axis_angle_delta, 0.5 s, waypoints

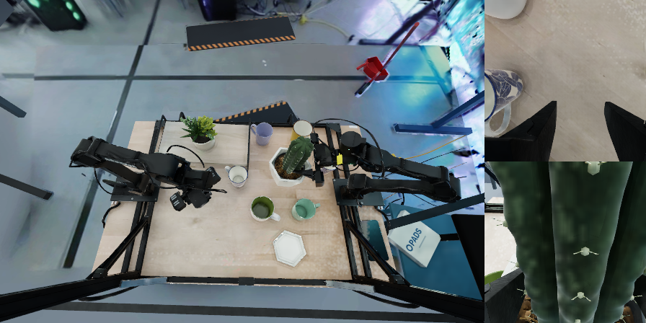R 48 -169 266, 2 94 -34, 100 -1 3, 71. L -58 167 183, -6 -29 -96, -59 78 -20, 35. Camera -253 20 932, 41 0 -91, 2 -100 0

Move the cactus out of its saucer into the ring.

right position: 5.0 0.1 -4.0; rotation: 0.08 -0.04 -1.00 10.8; gripper: 4.5
left position: 0.0 0.0 0.1; rotation: 0.80 0.19 0.57 0.2; gripper: 3.6
